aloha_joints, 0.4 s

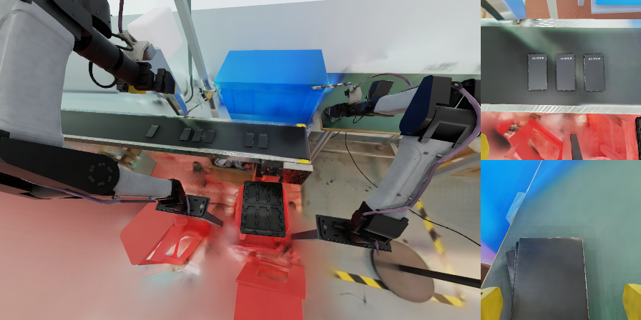R joints -11 134 90 2 -22 -19, 589 -365 26, 75 24 -62, 30 -95 0, 72. L joints 13 76 99 -83 5 10, 275 362 313, 50 3 -86, 4 -100 -2, 94. Camera -81 11 546, 49 16 -86, 17 -98 -8
[0.235, 1.328, 1.722, -1.440, 0.086, 0.181, 1.00, -0.201, 2.330, 1.563, 0.033, -0.392, -0.329, 0.76]

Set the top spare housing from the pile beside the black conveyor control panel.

[0.235, 1.328, 1.722, -1.440, 0.086, 0.181, 1.00, -0.186, 2.348, 1.551, 0.051, -0.374, -0.312, 0.76]
